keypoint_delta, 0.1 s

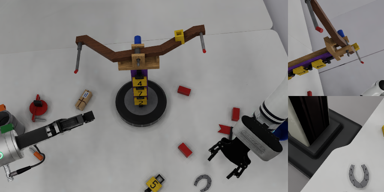R 206 730 178, -36 87 -34, -68 0 74, 58. L -120 530 226, 89 12 44, 26 -92 -28, 23. Camera 799, 0 89 46, 100 0 0

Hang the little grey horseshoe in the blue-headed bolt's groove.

R498500499497500504503500498 L500500500499504501502495498
